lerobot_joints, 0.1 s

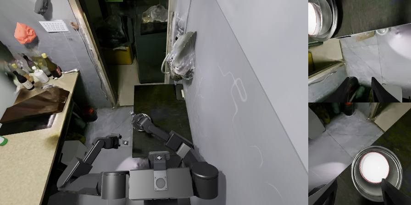R joints -41 -4 55 -87 -22 -13 76, 465 144 179, 48 40 -78, 72 -69 9, 59. L joints 13 -55 -21 115 11 -62 -41, 347 265 129, 43 -27 -86, -86 16 -48, 30. Camera -101 25 1278, 55 -2 -83, -4 -100 -1
{"right_j1.pos": -40.6, "right_j2.pos": -3.8, "right_j3.pos": 55.0, "right_j4.pos": -87.1, "right_j5.pos": -22.1, "right_j6.pos": -12.8, "right_j7.pos": 75.5, "right_grip.pos": 59, "left_j1.pos": 13.0, "left_j2.pos": -54.7, "left_j3.pos": -20.7, "left_j4.pos": 114.8, "left_j5.pos": 11.2, "left_j6.pos": -61.7, "left_j7.pos": -41.5, "left_grip.pos": 30}

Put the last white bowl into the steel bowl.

{"right_j1.pos": -40.5, "right_j2.pos": -3.8, "right_j3.pos": 55.0, "right_j4.pos": -86.9, "right_j5.pos": -22.5, "right_j6.pos": -12.8, "right_j7.pos": 75.7, "right_grip.pos": 60, "left_j1.pos": 13.0, "left_j2.pos": -54.7, "left_j3.pos": -20.7, "left_j4.pos": 114.8, "left_j5.pos": 11.2, "left_j6.pos": -61.7, "left_j7.pos": -41.5, "left_grip.pos": 30}
